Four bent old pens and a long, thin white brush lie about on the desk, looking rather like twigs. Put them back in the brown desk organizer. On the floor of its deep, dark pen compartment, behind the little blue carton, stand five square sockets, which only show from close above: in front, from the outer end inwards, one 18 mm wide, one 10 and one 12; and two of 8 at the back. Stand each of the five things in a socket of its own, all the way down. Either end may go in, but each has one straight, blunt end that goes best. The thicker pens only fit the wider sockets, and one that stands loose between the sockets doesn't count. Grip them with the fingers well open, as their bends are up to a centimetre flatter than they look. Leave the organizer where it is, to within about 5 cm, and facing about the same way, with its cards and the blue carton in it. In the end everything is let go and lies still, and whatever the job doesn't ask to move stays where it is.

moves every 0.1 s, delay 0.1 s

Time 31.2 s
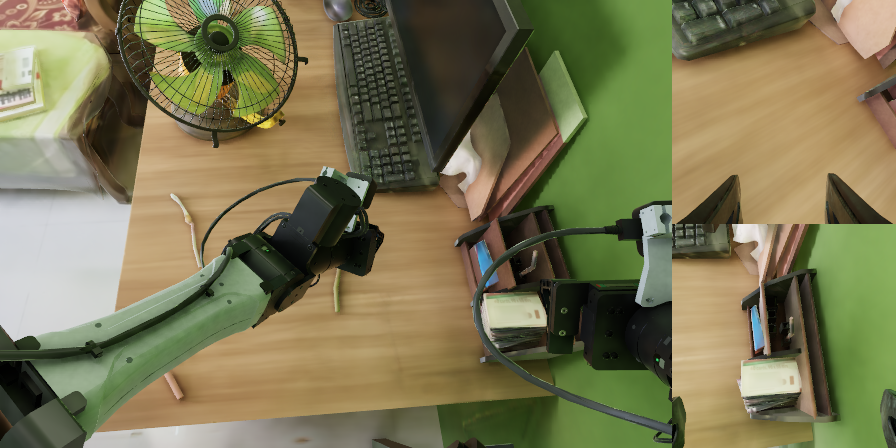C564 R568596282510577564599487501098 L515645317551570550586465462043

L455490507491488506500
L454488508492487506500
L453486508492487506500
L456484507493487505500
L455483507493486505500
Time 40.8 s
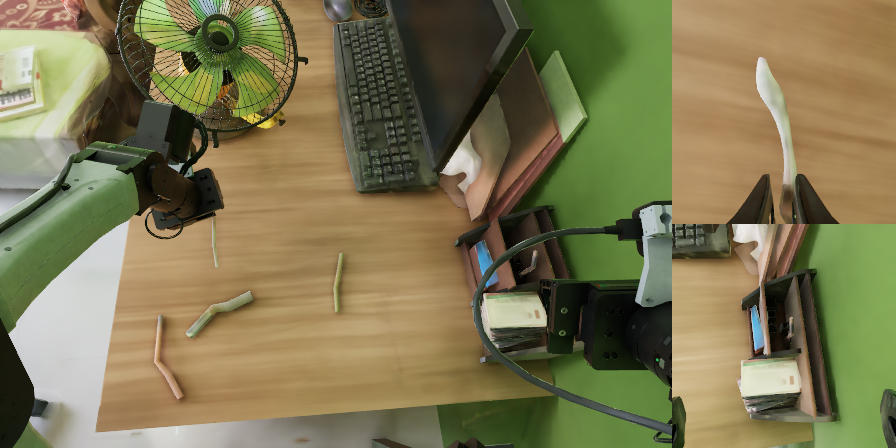C564 R568596282510577564599487501098 L448655330505595531593484533013

L547467503517517487490
L547467503517517487490
L549465503517517487490
L546466503516516488490
L550463502517517487490
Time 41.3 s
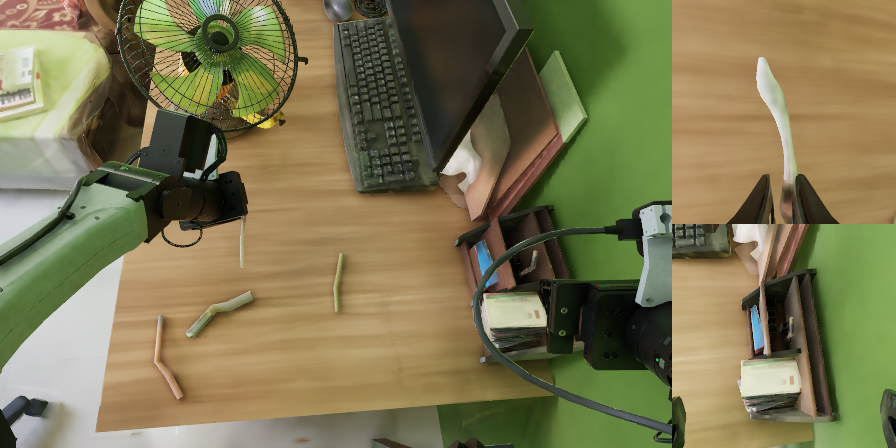C564 R568596282510577564599487501098 L465647330524587543594469512013

L551462501518518487490
L546464501517517488490
L549462501518517487490
L550460500519518486490
L547461499518517487490
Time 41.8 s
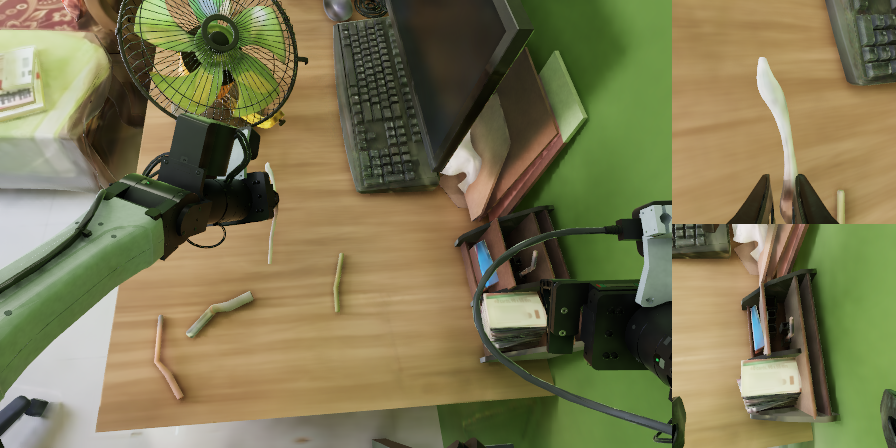C564 R568596282510577564599487501098 L479641330539578548591459493013

L549458498519517486490
L551456498520518486490
L546458497519516487490
L548456496520517486490
L550456494520518485490
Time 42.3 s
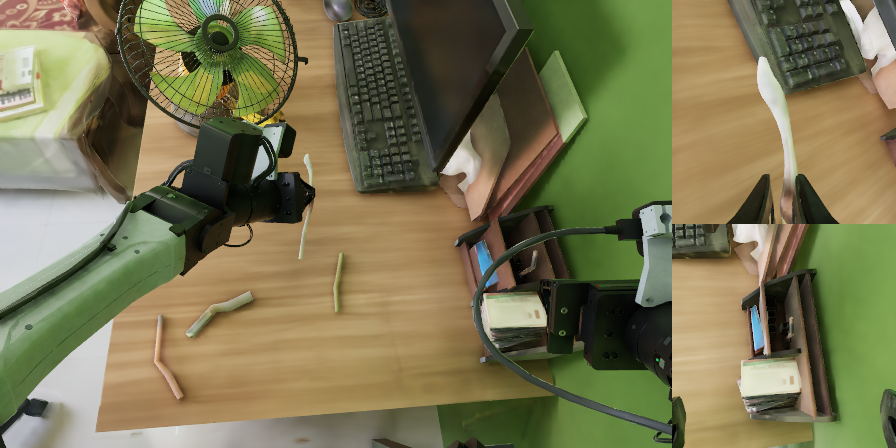C564 R568596282510577564599487501098 L494635329554566551584452474013

L545459494519517486490
L547459492520518486490
L549461491520518485490
L543466491518517487490
L546468489518518487490
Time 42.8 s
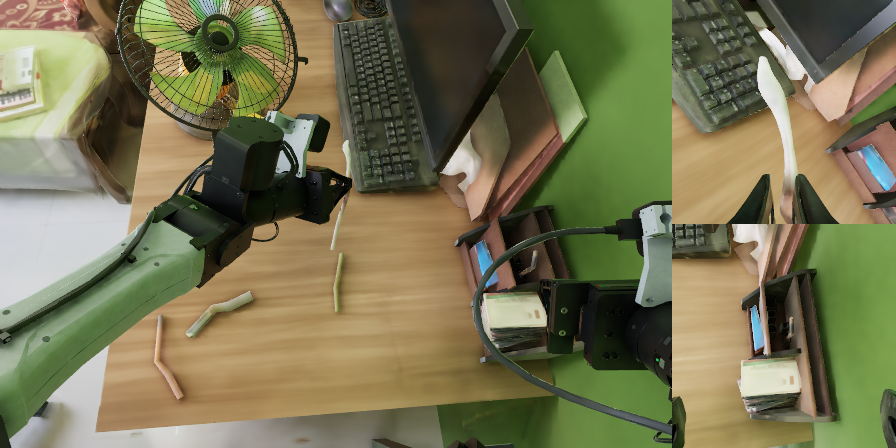C564 R568596282510577564599487501098 L508625329569550552572448454013

L547468488519518486490
L541469490517516487490
L544465488519517486490
L546460487521518485490
L539460489520516486490
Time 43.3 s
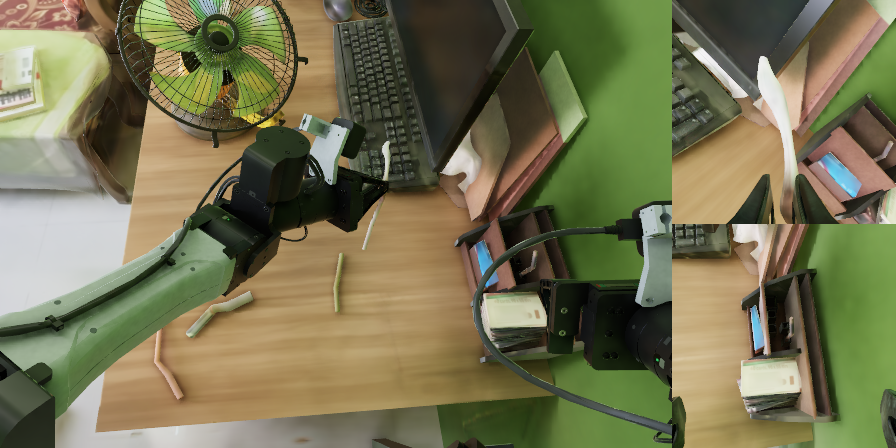C564 R568596282510577564599487501098 L520623326581537546559448439013

L543456487522517485490
L544453485523518483490
L537458488521515485490
L539459483522516485490
L540458481523517484490
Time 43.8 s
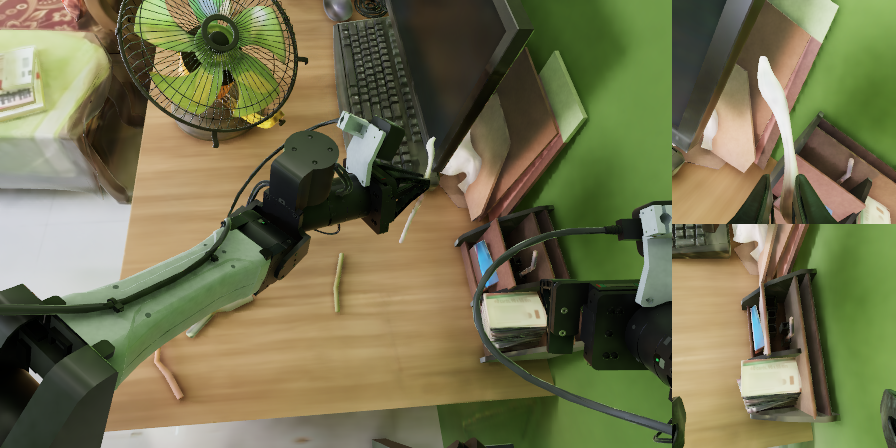C564 R568596282510577564599487501098 L533617325589522539545451425013

L546455480526518482490
L548455476527519481490
L547458476526518481490
L545461476525516481490
L544469480521513484490
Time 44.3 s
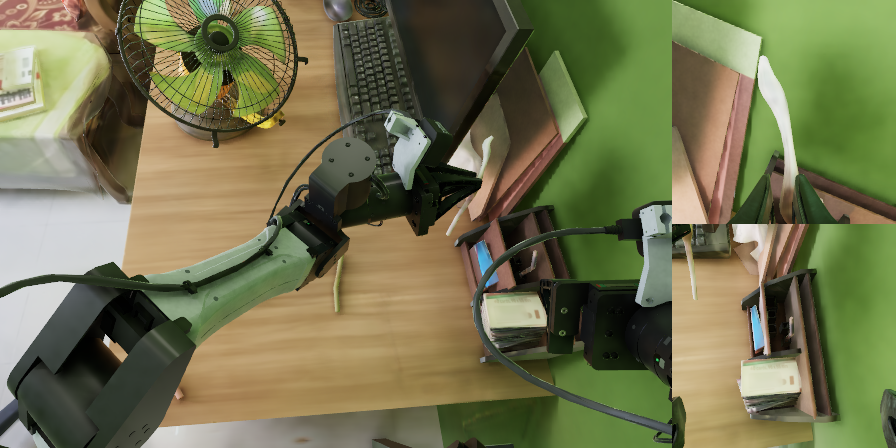C564 R568596282510577564599487501098 L550611322597500525523463410013

L540476482516510488490
L535481484513508491490
L529484486511506493490
L523486488510505494490
L519487488509504495490
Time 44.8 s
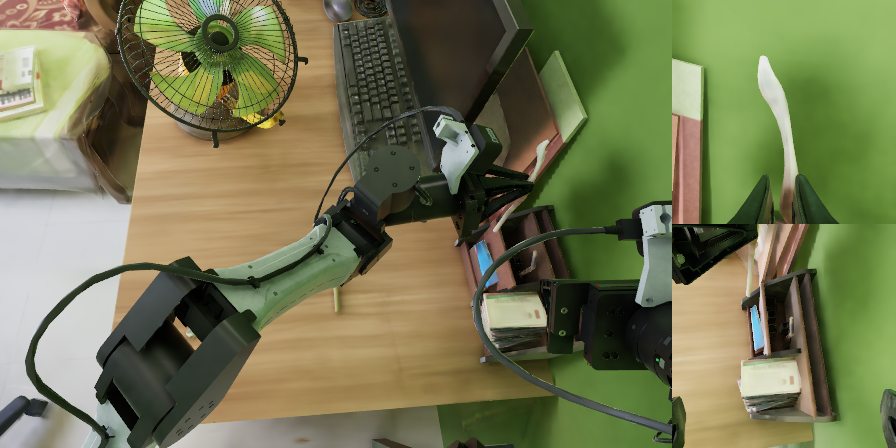C564 R568596282510577564599487501098 L564608320598489516513471405013

L517488488508504495490
L516489488507504496490
L515489488507504496490
L514490488506503496490
L513491489506503496490
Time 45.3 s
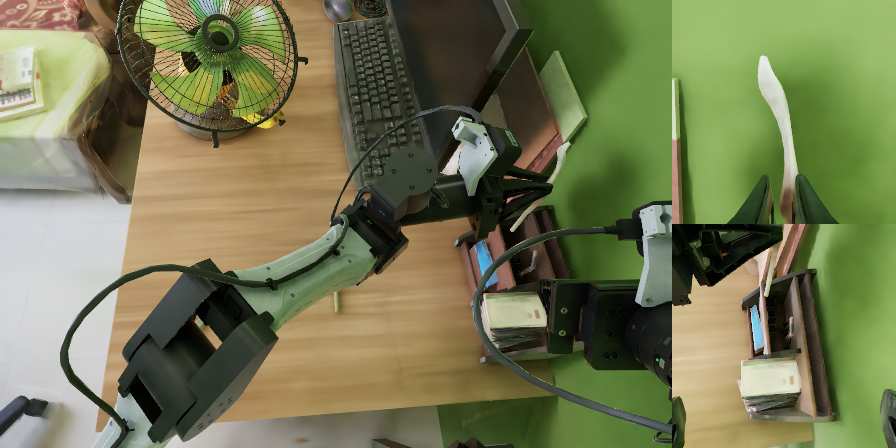C564 R568596282510577564599487501098 L569607318598486513510474404013

L513492489506503497490
L510492490505503497490
L508492491505502497490
L506491491505502497490
L505491491505502497490
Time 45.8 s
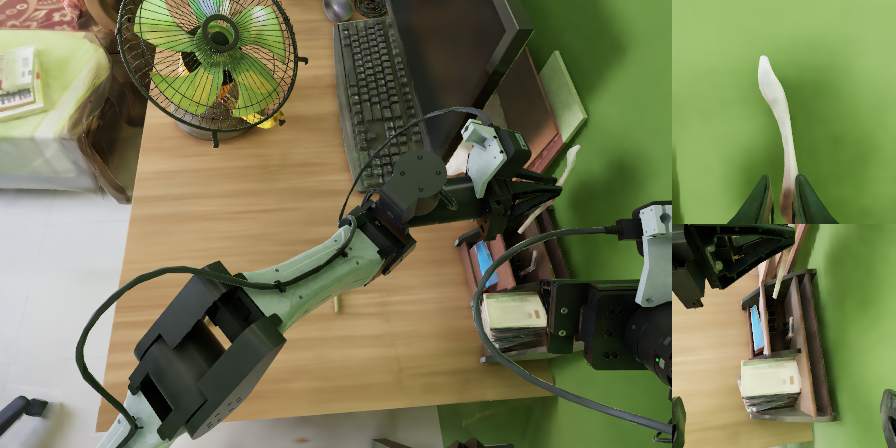C564 R568596282510577564599487501098 L572607318598486512508475404013

L505491491505502497490
L505491491505502497490
L505492492505502497490
L503493494504502498490
L500495497503501498490
L498497499
L498498500
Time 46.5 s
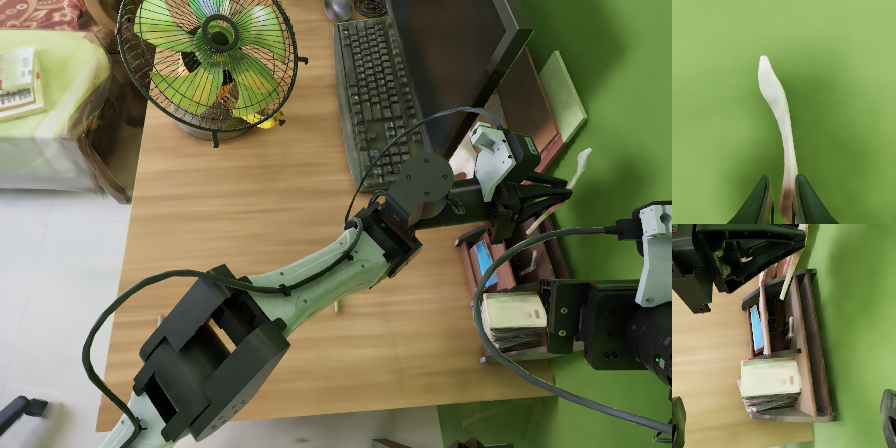C564 R568596282510577564599487501098 L573605316598483511507478403013

hold
hold
L499502501
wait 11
L505509495
L510517490
L511528490
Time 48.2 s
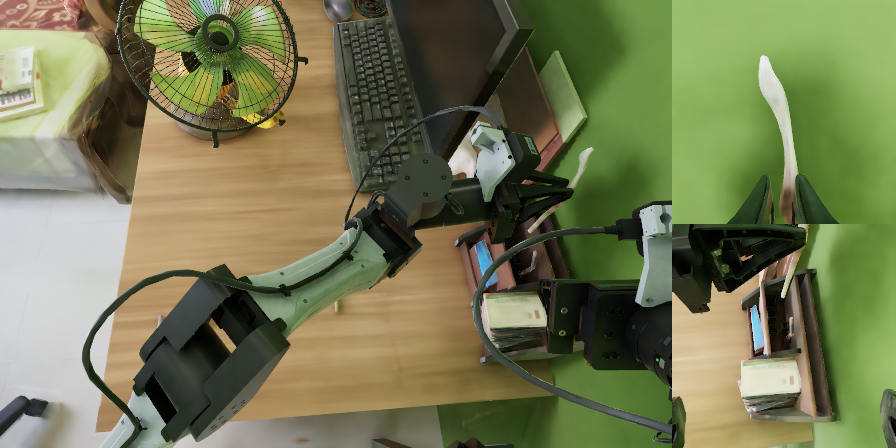C564 R568596282510577564599487501098 L573605315598482510506479402013

L511535489
L508531493
L504524497
L500514500502498498490
L499509500502498498490
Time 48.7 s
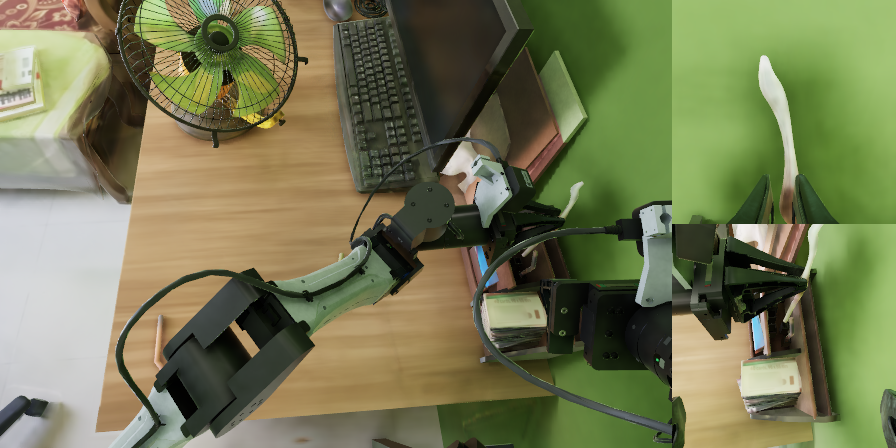C564 R568596282510577564599487501098 L577617312599485508504477403013

L500509500502498498490
L500510500502498499490
L500511500
L500509500
L500509499
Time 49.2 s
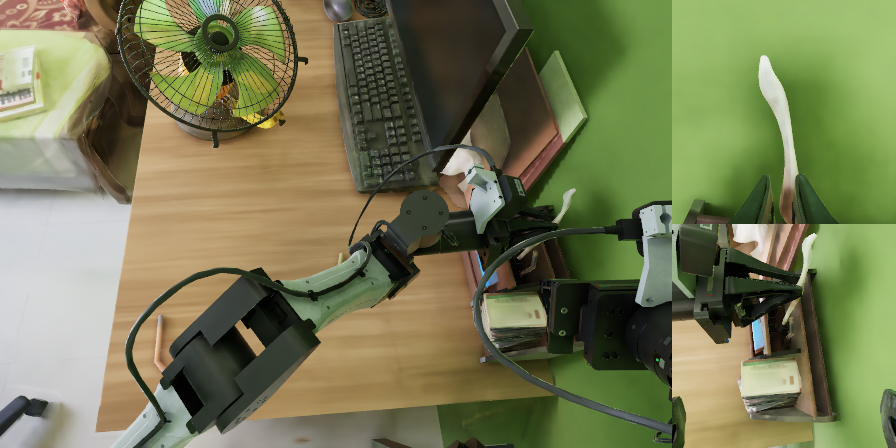C564 R568596282510577564599487501098 L576621312598484508504478402013

L500509499
L501507499
L501505499
L501503500
L501502499
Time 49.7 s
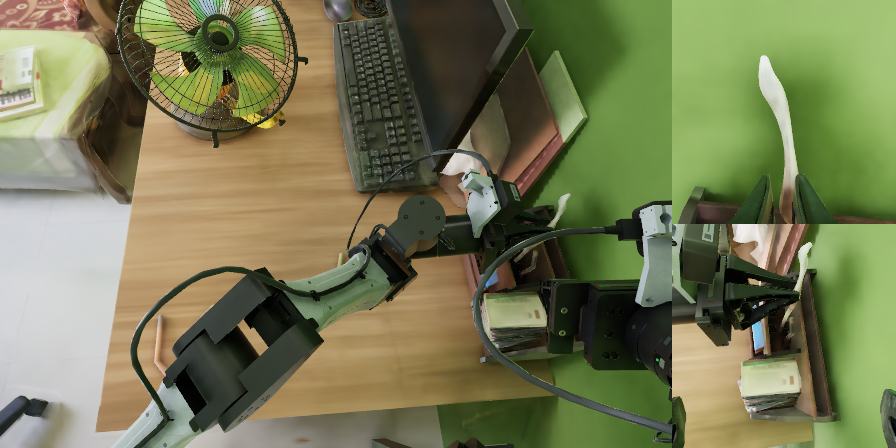C564 R568596282510577564599487501098 L576623311598484508504479402013

L501501499
L502502499
L502502500
hold
hold
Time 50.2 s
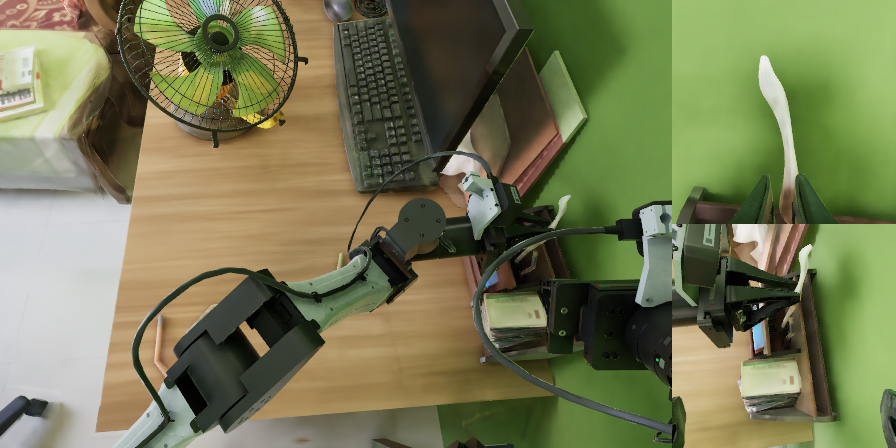C564 R568596282510577564599487501098 L576623311598483509505479402013

hold
L499498501
L499498500
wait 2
L500500500
L501502501
L501504501
L502506501
L502506501
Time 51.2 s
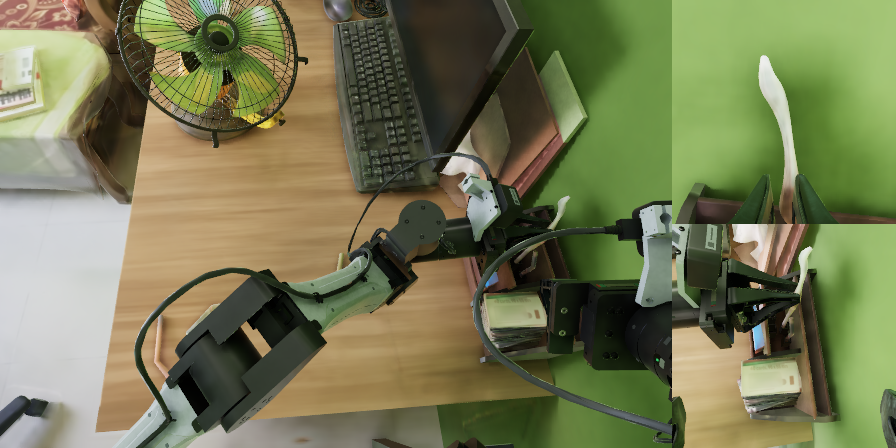C564 R568596282510577564599487501098 L576624311598483510506479402013

L502506501
L502507502
L502508502
L503509502
L503510502
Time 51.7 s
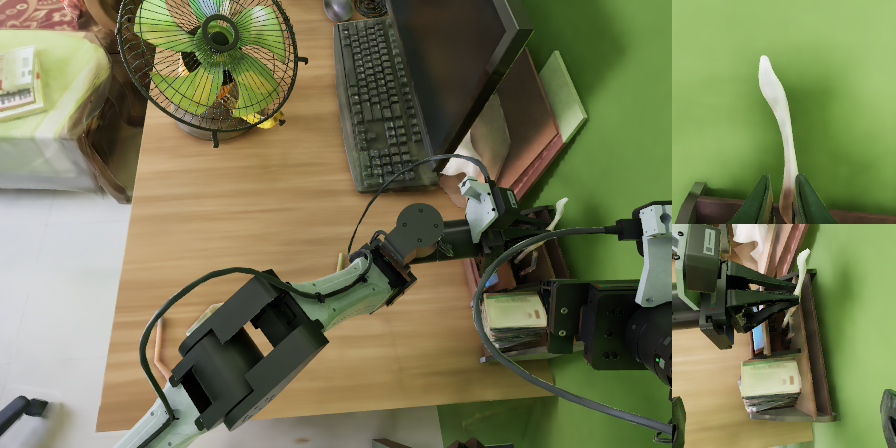C564 R568596282510577564599487501098 L576625311598481509506481402013

L504511503
L504512503
L504513502498500502490
L503515502497500502490
L503515502497500503490
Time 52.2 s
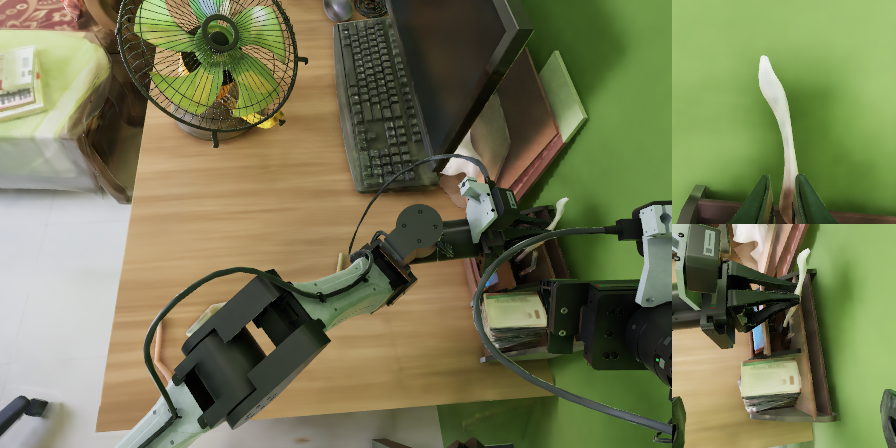C564 R568596282510577564599487501098 L576625311598480509505482402013

L504515502497500503490
L504515503496500504490
L504515503496500504490
L504515502496500504490
L503512502497500504490
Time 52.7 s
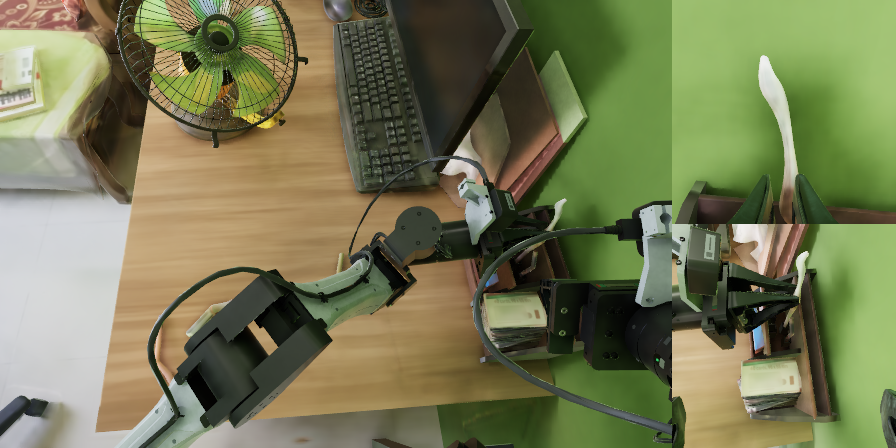C564 R568596282510577564599487501098 L577626311598480509506481402013

L503506502498500502490
L502500501
L501498501
L500496500
L500494499
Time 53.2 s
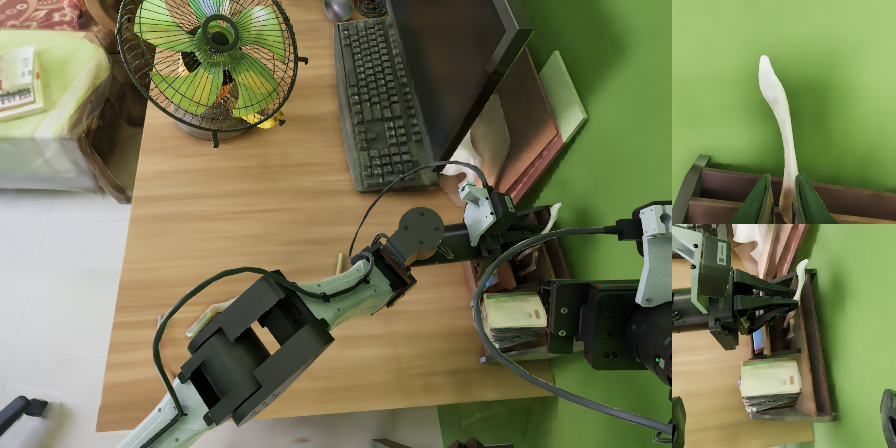C564 R568596282510577564599487501098 L577630312598484510506479403013

L499494500
L499495499
L499495499
L499495499
L499496499
L500496499
L500496500
L500497500
L500497500
L500498500
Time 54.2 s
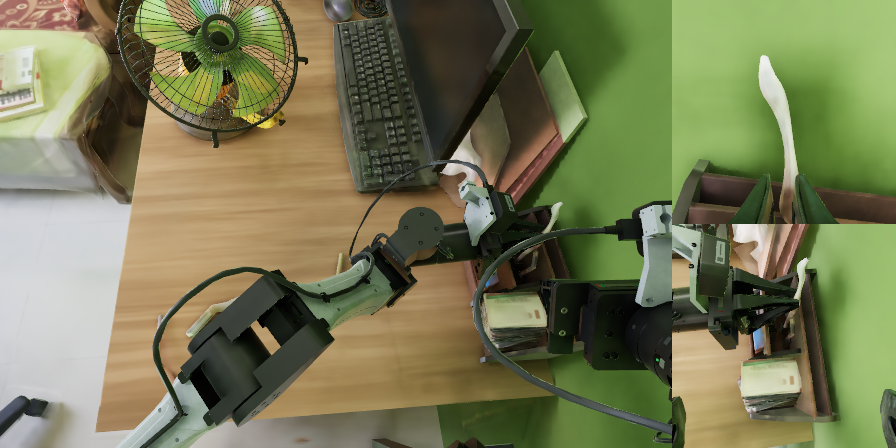C564 R568596282510577564599487501098 L577629312598483510506479402013

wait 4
L500501498501500500490
L500503497503500501490
L500505496504500501490
L500506494505500501490
L500508495504500501490
L500510496503500501490
L500511496
L500511496
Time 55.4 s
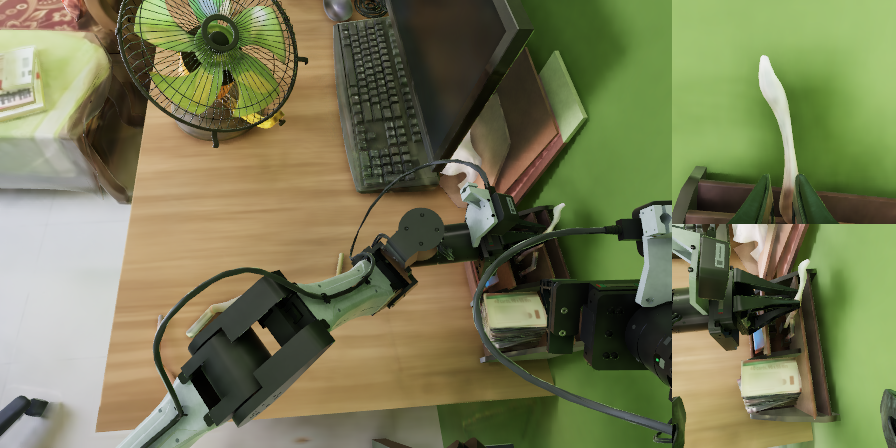C564 R568596282510577564599487501098 L577629311598482509506482402013

L500511496
L500511496
L499510497
L499510497
L500510498
L500510499
L500509500498500502490
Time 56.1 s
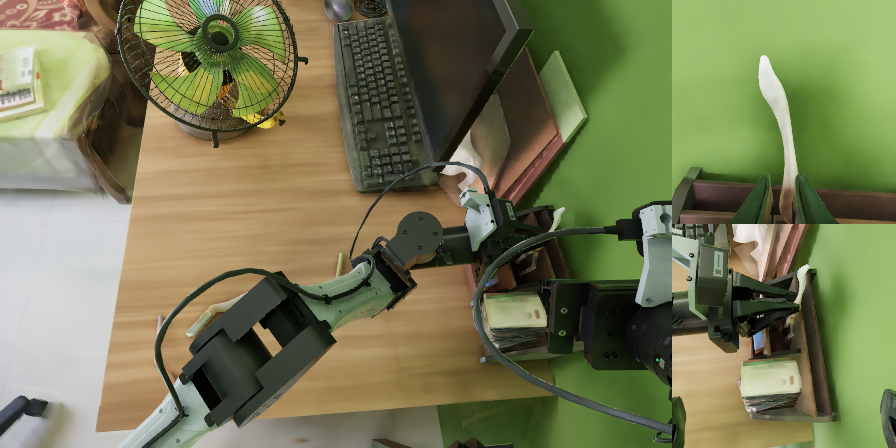C564 R568596282510577564599487501098 L577629310598481509506486401013

L500508501498500502490
L500504501
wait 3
L500502501
L500503501
L500503501499501501514
L500502501499501501512
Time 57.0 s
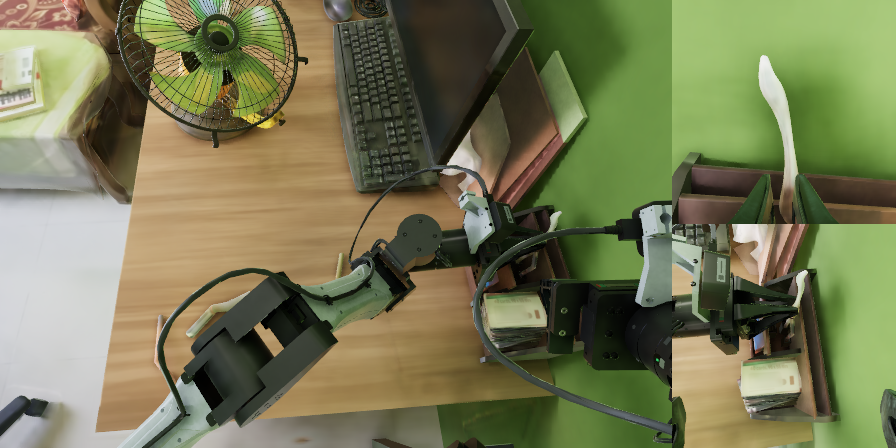C564 R568596282510577564599487501098 L577631310598482509506485401013

L500502501499501501510
hold
hold
hold
hold
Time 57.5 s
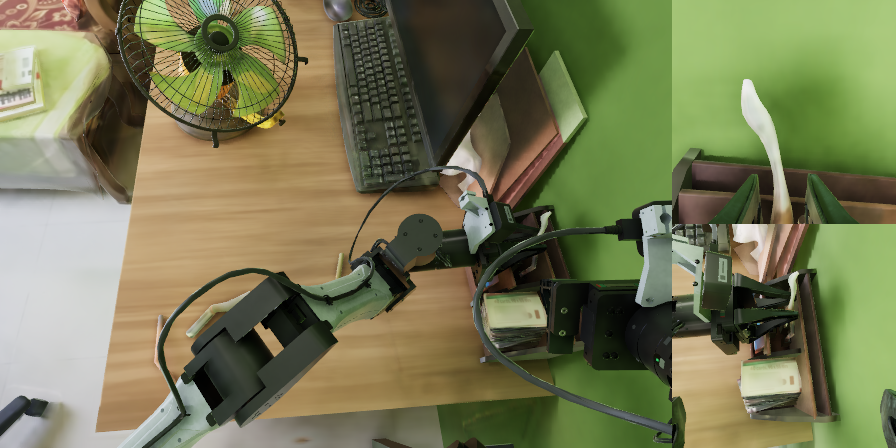C564 R568596282510577564599487501098 L577632310598483509507484401024

hold
L498497500
L496496500
L488491499
L480485499
R500500500500501500500 L477487503493498501500
R500500499500503501500 L478485507487495502500
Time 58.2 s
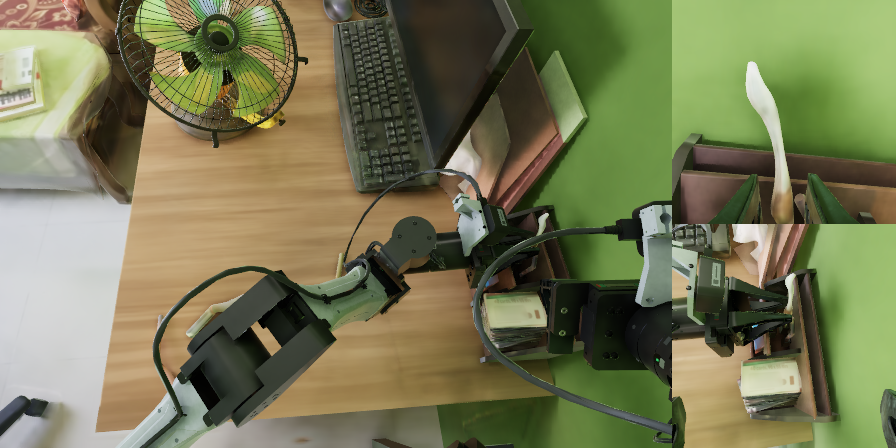C564 R568596282510577564599487501098 L575634310598485509506482402024

R501500499500504502500 L475483508482492502500
R502500498501505502500 L472482506479490504500
R502500497501506502500 L468481507478488504500
R501500497500506502500 L466480509478487504500
R502501496500507502500 L464480511478486503505
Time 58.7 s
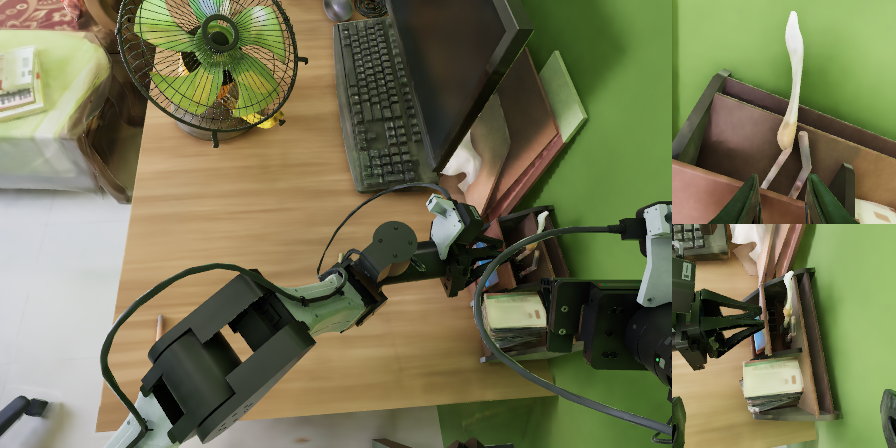C564 R568596282510576564599488499098 L566638308599497517514461409024

R502502496500507503500 L463482511477486503505
R502501496500507503500 L463485509477485503508
R502502496500506503500 L463487507477485503505
R502502496500507503500 L463489506477485503508
R502502495500507503500 L462490505477485503505
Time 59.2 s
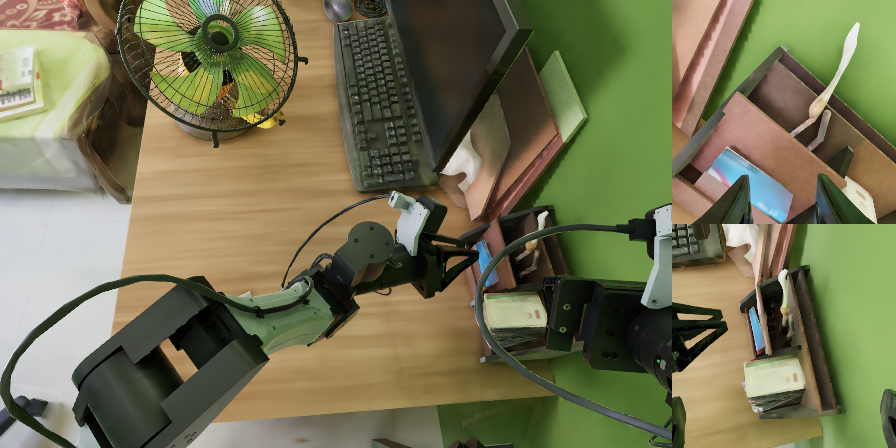C564 R568596281512576564599491493098 L553639309595513530531437429033

R501502495499507503500 L460491505477484502508
R502503495499507503500 L459492504477484502505
R502504495499507503500 L459494502477484502500
R501503495499507503500 L459495501477484502500
R501503495499507503500 L458496500477483502500
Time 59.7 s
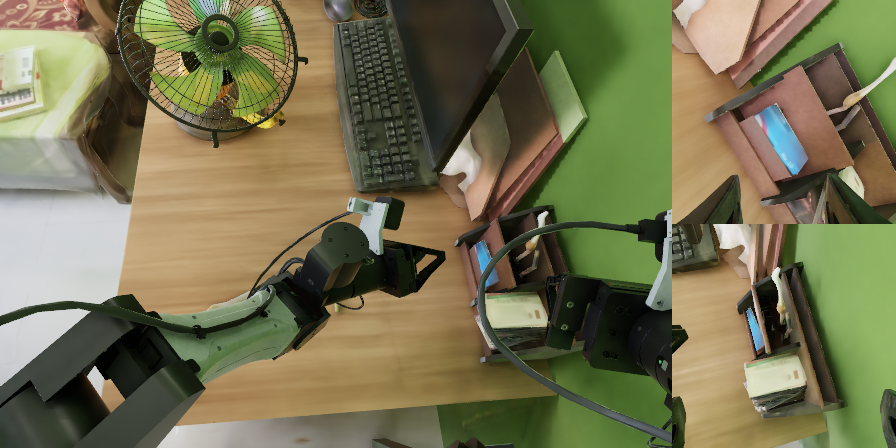C564 R569595280514576563599493486098 L538641307587531538546420460043

R501504495499507503500 L457497499477483502500
R501504495499507503500 L457498498478483502500
R501504494499507503500 L457500497478483502500
R501504494499507503500 L456501496478483502500
R501505495499507503500 L456502494477483503500
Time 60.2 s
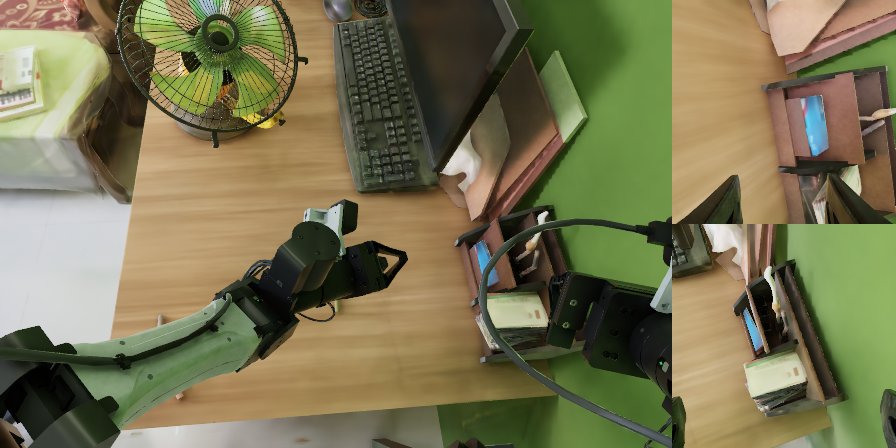C564 R569595279516576563598496480098 L524643305578546542553415494043

R501505495499507504500 L455503493477482503500
R501505495499507504500 L455503492477482502500
R501505495499506504500 L455505490477482502500
R502505494499507503500 L454507489477482503500
R502505494499507503500 L455506488478482503500
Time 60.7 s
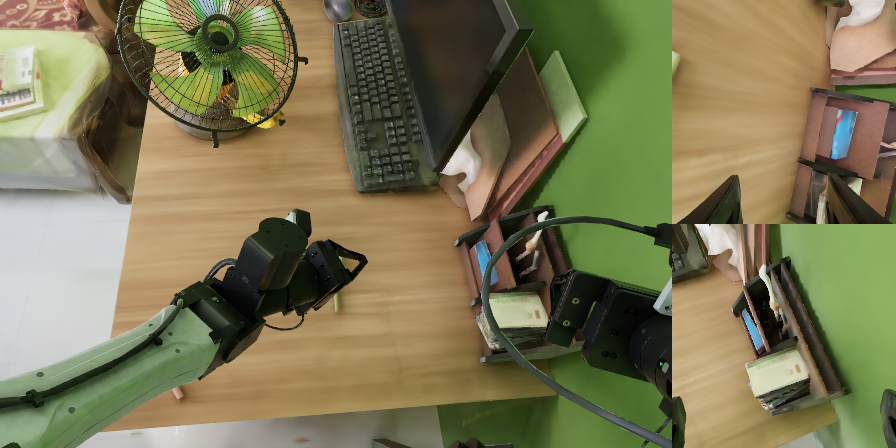C564 R569595278518576563597499474098 L509646302569560541552420530043

R501505495499507503500 L455506487478482503500
R502504495499507503500 L456507486478482502500
R502505495499507504500 L456508484478482502500
R502505495499507503500 L456508483478482502500
R502505494499507503500 L457507481478482502500
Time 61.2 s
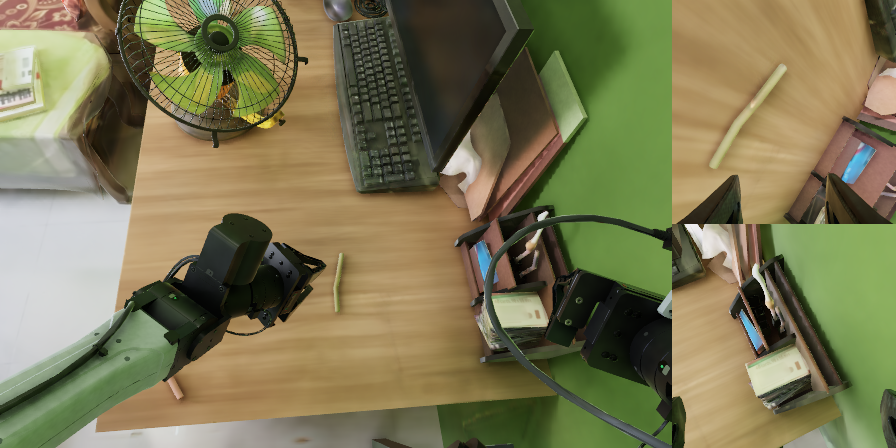C564 R570595278519576562595501469098 L494648299558572537544433560043

R502505494499507503500 L458506480478482502500
R502504495499507503500 L458507478477482502500
R502504495499507503500 L459508477477482501500
R502504495499507503500 L459508476477482501500
R502505495499507503500 L461507475478482501500
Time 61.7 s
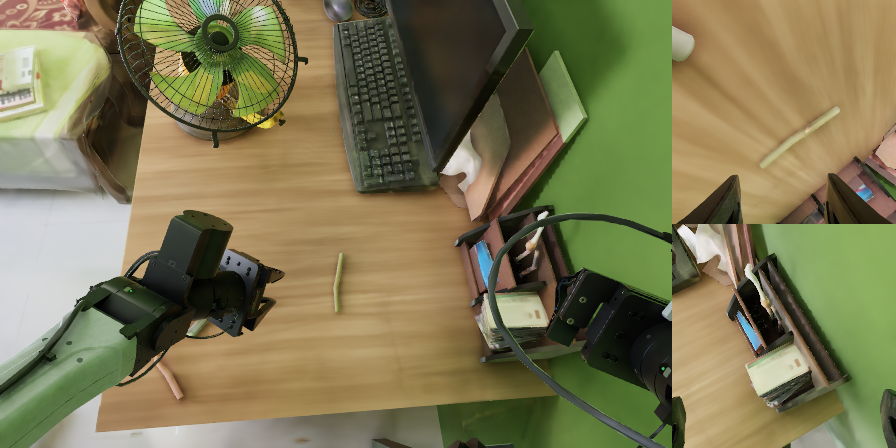C564 R570595277521576561593504463098 L479651295549582530527453584043

R502505495499507503500 L461507474478482502500
R502505495499507503500 L462507474478482502500
R502504495499507503500 L462507474478482502500
R502505495499507503500 L463505474478482501500
R502505495499507503500 L466503475480483501500
